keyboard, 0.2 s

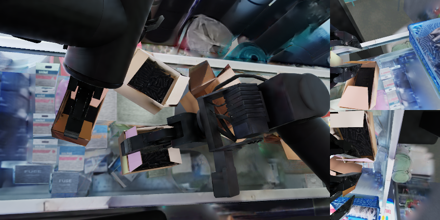R 144 649 130, -60 79 -12, -78 -61 -15, 37. L 26 627 163, -10 89 -45, 21 46 86, 36. Camera 753, 30 90 31, 95 -31 0

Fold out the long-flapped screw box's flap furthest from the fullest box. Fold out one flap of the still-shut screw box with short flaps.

R> a11 r1 s3 i1 l5 x1 L> a4 f4 s18 x1
